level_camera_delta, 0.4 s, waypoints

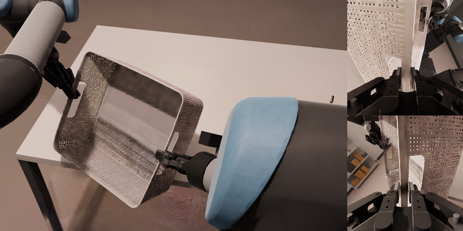R -17 620 565, -65 37 66, 72 58 38, 15. L -275 613 793, 62 52 -60, -27 -57 -77, 16. Camera 811, 0 66 75, 100 0 0

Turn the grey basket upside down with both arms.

R500454478529465497485 L500446480517507483484
